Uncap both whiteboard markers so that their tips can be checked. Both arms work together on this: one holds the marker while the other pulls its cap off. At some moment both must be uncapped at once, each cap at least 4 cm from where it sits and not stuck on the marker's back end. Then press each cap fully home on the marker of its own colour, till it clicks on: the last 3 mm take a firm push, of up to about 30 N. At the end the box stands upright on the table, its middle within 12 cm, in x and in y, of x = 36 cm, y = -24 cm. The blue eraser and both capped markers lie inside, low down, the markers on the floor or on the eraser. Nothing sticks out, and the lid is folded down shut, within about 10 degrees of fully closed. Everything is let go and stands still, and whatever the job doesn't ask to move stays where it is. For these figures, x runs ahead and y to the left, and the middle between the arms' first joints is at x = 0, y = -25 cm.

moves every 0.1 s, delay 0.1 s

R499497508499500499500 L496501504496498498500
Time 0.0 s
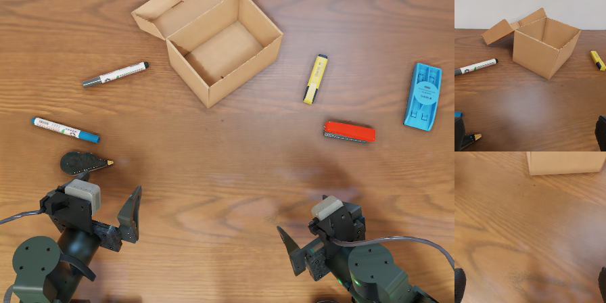C571 R535699290450546573582500557091 L458687300532527591594485471091

R499495515498500498500 L492502508492495497500
R497493523497498496500 L487501512487493494500
R494487526497496495500 L485492515486491492500
R490478531498494495500 L484483519487490490500
R488471536500493496500 L486481521488490489500
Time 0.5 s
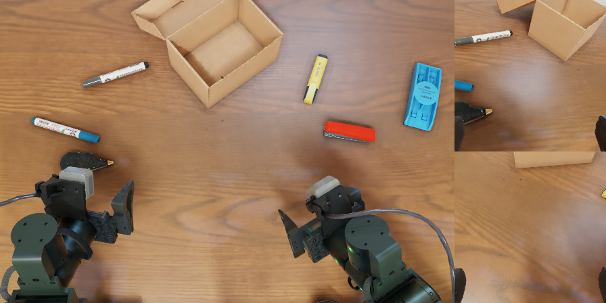C571 R536701298456554572585499553091 L453694302525545586596477484091

R489470540500494496500 L485482521487490489500
R489471541500494496500 L485483522487489489500
R489471543501494496500 L485485522487489490500
R489471545501495497500 L484488522487488490500
R490473546501495497500 L483489522487486491500
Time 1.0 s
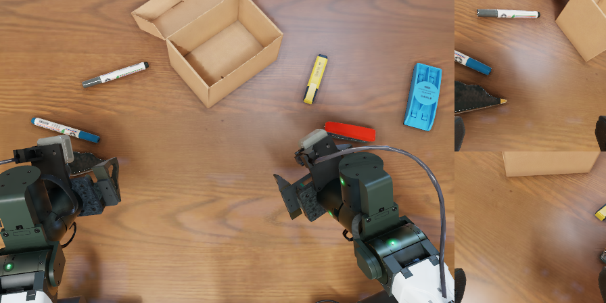C571 R534696313458563565583497556091 L447695309519564575593465507091

R490475547501496497500 L481490523488485492500
R491478547501496497500 L480491524488483493500
R492481547500496498500 L478492525488482493500
R493483547499496498500 L477492525487482494500
R492483548499496498500 L477493525487482494500
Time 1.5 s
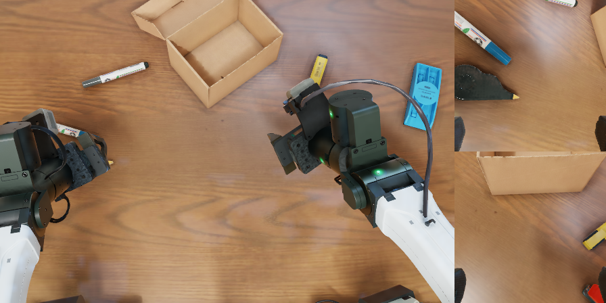C571 R531693330461569560581496558091 L441698314515580558585460533091

R491483549499496498500 L477494526487482494500
R492483549499497498500 L477495526487482494500
R493484549500497498500 L477496526487482495500
R493485550500497498500 L477496526487482496500
R493489550499497499493 L477497525487481496490
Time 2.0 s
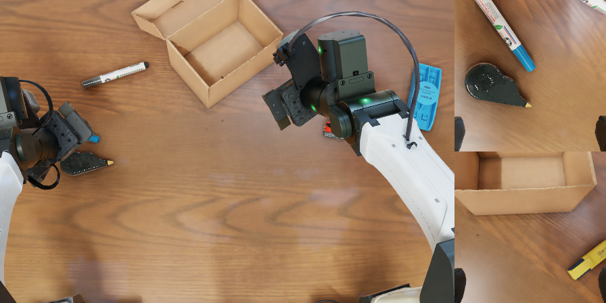C571 R529691347463575554580497560091 L434701320513592538573465559091

R493491550499497499493 L476499525487481497490
R493494549499497500487 L476502525487480498485
R493495549499497500491 L477503525487480498490
R494497549499497501486 L477504524487480499485
R494498545499497501490 L478504523488481499490
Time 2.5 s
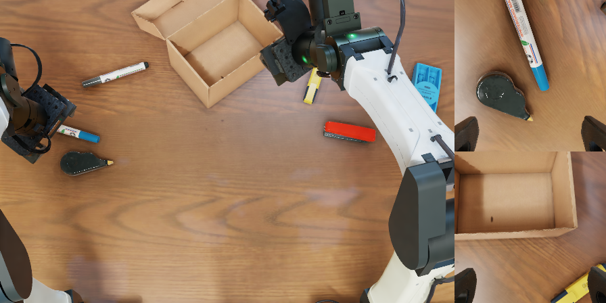C571 R527691365464580548579499561074 L428704327513598516556480580069

R495497535500497501495 L481501519492485500495
R495496530501497501491 L483501517493487501489
R495495527501498501491 L484500516493488501489
R496496526501498501495 L485501517494489501495
R497498523 L486502515495489501500
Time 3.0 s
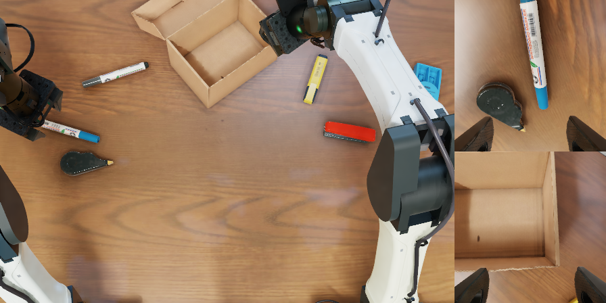C571 R525692376464582544578501562059 L423707331514599502542492590052

R498498517 L489500511498492501500
R498498515 L490499510498493501494
R498497514501498501500 L490498509498494501494
R498498516 L489500511498494501500
R498499517501498501500 L489501510497494501500
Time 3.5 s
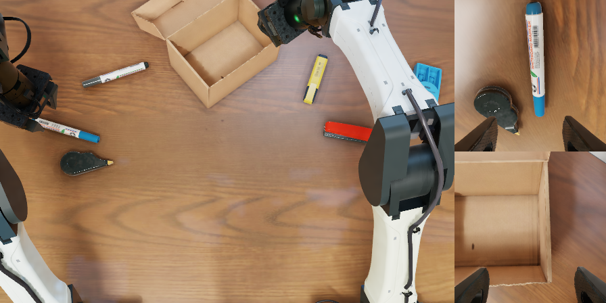C571 R525693380464583543578501563059 L421708333515599497536498593046

R498499516 L489501510497494501500
R498499514501499502500 L490500509498494502500
R499498511 L492499508500495502500
R499498508 L493498507501496502500
R499498507 L493497506501497502500
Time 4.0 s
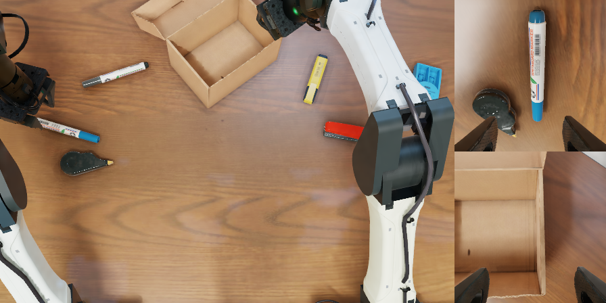C571 R524693383464583542578502563059 L420709335516598493532502595046

R499498507 L493497506501498502500
R499498507 L493497506
R499498507 L493498506
R499498507 L493498506
R499498507 L493498506
R499498507 L493498506
R499498507 L493498506
R499498507 L494498505
R499499507 L495499504
R499499507 L496499503
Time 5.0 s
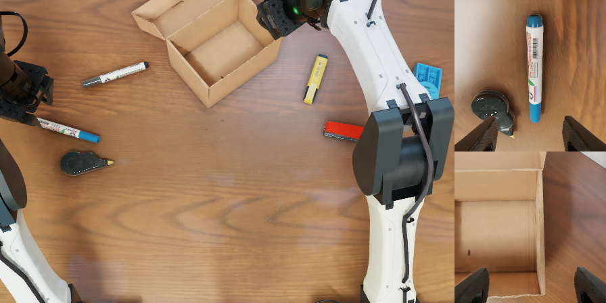C571 R524693383464583542578502563059 L419708335515599493531502595046

R499499507 L496499503
R499499507 L496499503
R499498507 L496499503
R499499507 L496499503
R499498506 L496499503
R499499506 L498500502
R499499507
R499499506
R499499506
R499499506
R499499506
R499499506
R500498506
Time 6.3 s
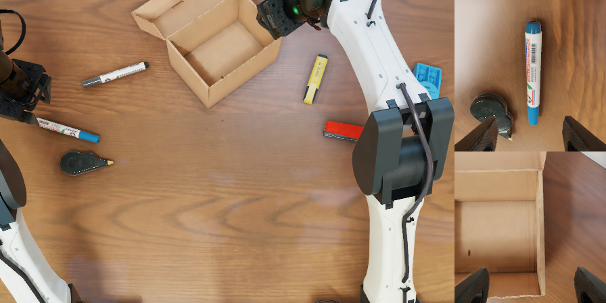C571 R524693383464583542578502563059 L418708336514599494530502596046

R500498504
R499499503
R499499502
hold
hold
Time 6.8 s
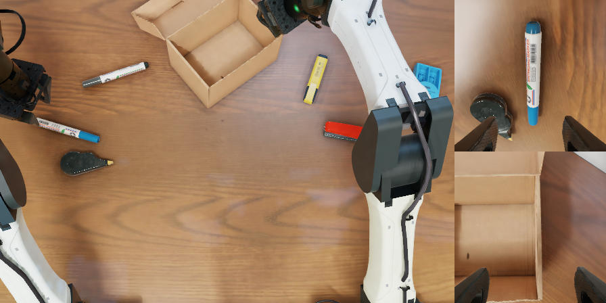C571 R524693384463582543578503563059 L418708336514599494530502596046

hold
R499504504 L501509500
R499510506 L502517500
R499517509 L503530499
R499521511 L506541494
R500515508 L506534491496500499500
R498514509 L506531490496499499500
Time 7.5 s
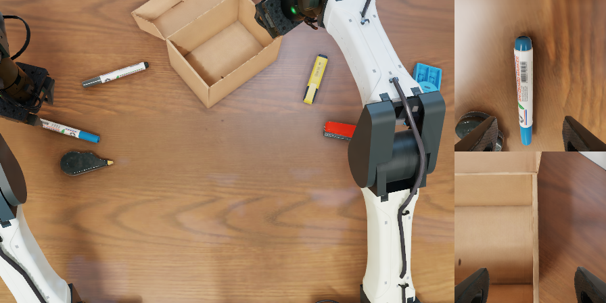C571 R524699387463583542577503563059 L418716338514599496529500596046

R496511510 L506527494
R495509509 L506524493
R494512507 L507522491496501499500
R493511507 L506518493497501499500
R493509508 L506516494
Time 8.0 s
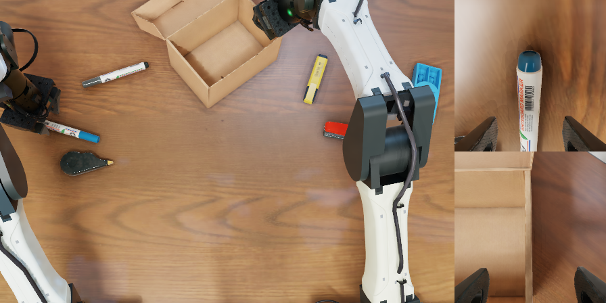C571 R523704390463583542577503563059 L418724337514599495527501596046

R494508506 L506515493
R495504504 L507513492
R494504504 L507512493
R493504505 L507511493
R492506505 L506511493
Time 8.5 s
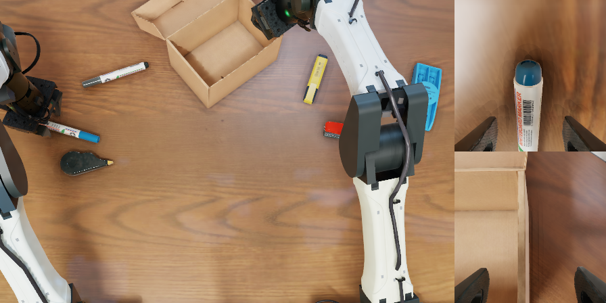C571 R523707392463582542577503563059 L418726338514599495527501596046

R492507504 L507511493
R492504502 L507511492
R493501501 L507510492498501499500
R493499501 L507509492498501499500
R493499501 L506507493
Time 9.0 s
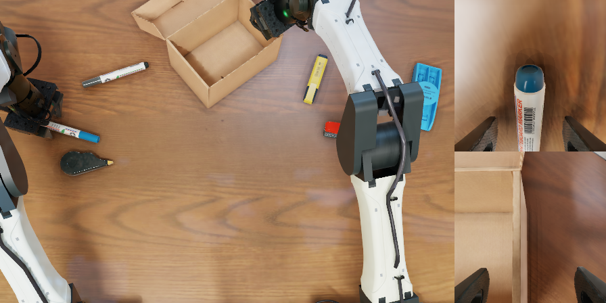C571 R522710393463583542577503563059 L418728337514599495527501596046

R493499500 L506507494
R494500500 L506507494
R494500500 L506507494
R493500499 L506507494
R493500499 L506507494
R494500499 L506507494
R494500499 L506505495
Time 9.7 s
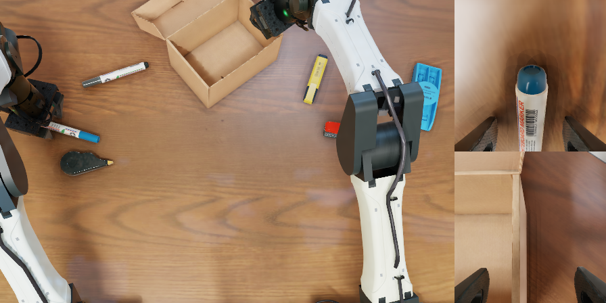C571 R522709394462582543577502563059 L418728337514599495527501596046

R494500499 L506505494
R494500499 L506505494
R494500499 L506505494
R494501499 L506505495
R497501500 L506505494
L506505495
R502501500 L506505494
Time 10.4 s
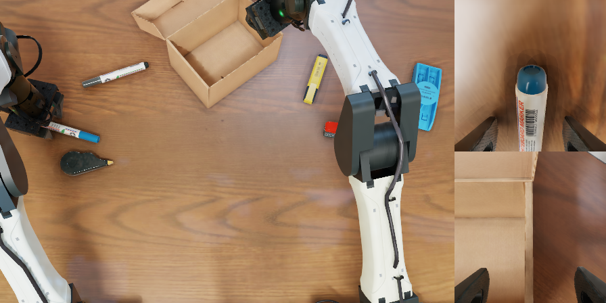C571 R520709393462582543577503564059 L418728337514599495527501596046

R502501500 L506505495
R502501500 L506505494
R502501500 L506505494
R502501501 L506505494
R502501500 L506505494
R502501500 L506505494
L506505494
L506505494
R501501500500500499460 L506505494498501499460
